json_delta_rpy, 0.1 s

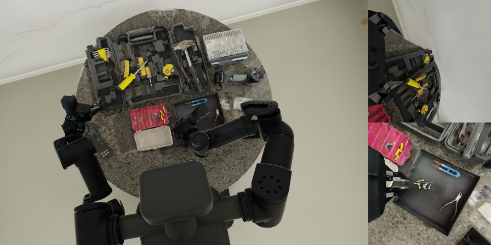R 247 -55 60, 0 0 -100, -84 -54 0, 15. L 460 324 144, 77 -24 -59, -28 -96 2, 107. Camera 194 -41 1270, 7 -2 -100, -18 -98 0

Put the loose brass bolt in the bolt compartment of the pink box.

{"right": {"position": {"x": 3.1, "y": -2.2, "z": -6.3}, "rotation": {"roll": 0.0, "pitch": 0.0, "yaw": -0.8}, "grip": 0.15}}
